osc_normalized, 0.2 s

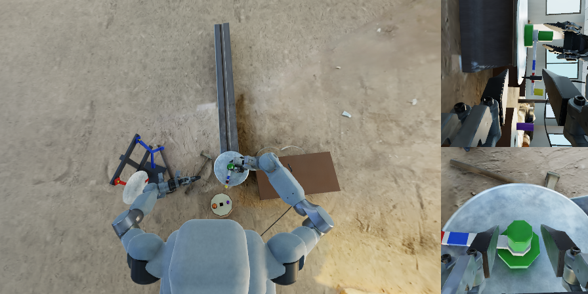R 462 -70 197, 15 65 -75, 99 -14 8, 44. L 401 122 151, 29 -95 -7, 0 -7 100, 33. Camera 79 -26 1516, 36 1 -93, 0 -100 -1

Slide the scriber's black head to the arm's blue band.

[-0.004, -0.008, 0.036, 0.000, 0.000, 0.000, 0.11, 0.000, 0.000, 0.000, 0.000, 0.000, 0.000, 0.33]
